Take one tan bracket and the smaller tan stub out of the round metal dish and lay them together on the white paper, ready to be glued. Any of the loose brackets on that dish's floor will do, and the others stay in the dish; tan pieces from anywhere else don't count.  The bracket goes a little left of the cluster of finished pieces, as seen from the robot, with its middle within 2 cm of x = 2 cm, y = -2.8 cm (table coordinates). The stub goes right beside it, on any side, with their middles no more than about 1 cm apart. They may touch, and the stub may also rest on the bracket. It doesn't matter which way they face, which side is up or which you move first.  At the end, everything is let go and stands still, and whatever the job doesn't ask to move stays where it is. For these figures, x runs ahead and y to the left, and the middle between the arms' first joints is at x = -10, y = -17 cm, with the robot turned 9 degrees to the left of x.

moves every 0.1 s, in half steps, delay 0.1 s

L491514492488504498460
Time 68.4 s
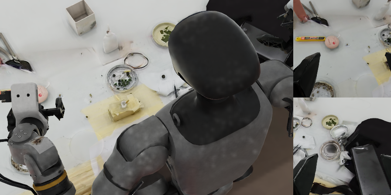C563 R574720408438559552567506574082e600716350 L444723361495558582599494510082e469710294

L483528486476508498460
L470546476464512498460
L464556471462512499464
L459564468459514500477
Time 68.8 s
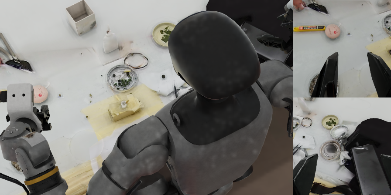C563 R574720408438559552567506574082e600716350 L440730357502572569600494504021e466704294

L461566467458514502491
L462568465458514502500
L464570466460514503500
L464570466459514504500
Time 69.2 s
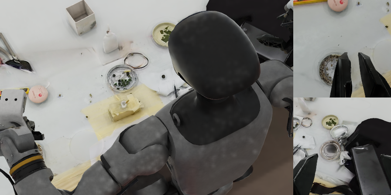C563 R574720408438559552567506574082e600716350 L434741352507587549600494497013e461698298

L468566466460514505500
L478552469469510503500
L483546472473508503500
L483538477476506505500
